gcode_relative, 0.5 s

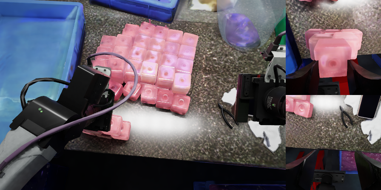R 280 -259 250, 51 2 -86, 5 -100 0, 72. L 262 125 154, 45 -4 -89, -11 -99 -1, 45. Camera 111 -11 705, 38 2 -92, 6 -100 0

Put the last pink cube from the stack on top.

T1 G91 G1 X0.0 Y0.0 Z0.0 A0.0 B0.0 C0.0 S72.1
T2 G91 G1 X-0.4 Y0.4 Z0.1 A-0.1 B0.0 C-1.9 S34.1
